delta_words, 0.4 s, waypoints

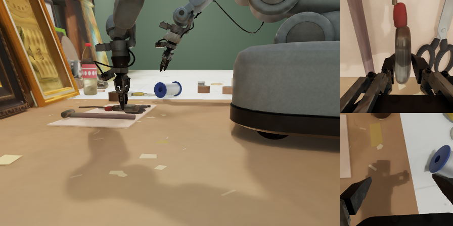R -40 59 1472, -34 94 6, 17 0 99, 101. L -176 175 1040, 4 100 -1, 15 1 99, 27. Camera 215, 0 19 98, 100 0 0

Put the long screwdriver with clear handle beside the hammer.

R right 0 tipaway 0 close 1 L right 1 down 15 near 2 tipaway 0 close 27
